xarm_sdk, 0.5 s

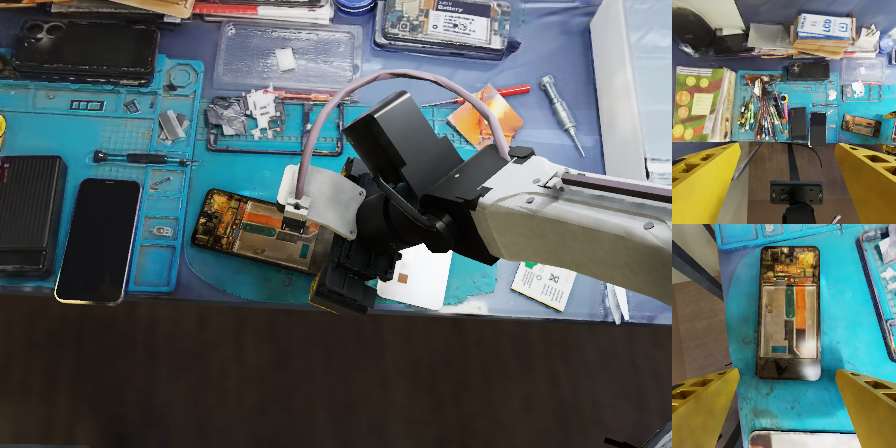R 248 -23 28, 10 49 -87, 98 -20 0, 94. L 273 356 310, 46 0 -89, 1 -100 1, 94. Camera 2 0 702, 37 -4 -93, 2 -100 5
right.set_servo_cartesian([248.2, -23.3, 27.8, -179.9, -29.8, 78.5])
right.set_gripper_position(850)
left.set_servo_cartesian([273.3, 355.9, 310.2, 179.6, -27.2, 0.6])
left.set_gripper_position(850)

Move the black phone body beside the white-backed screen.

right.set_servo_cartesian([250.6, -16.5, 15.2, -179.4, -29.2, 77.4])
left.set_servo_cartesian([273.3, 355.9, 310.3, 179.6, -27.3, 0.6])
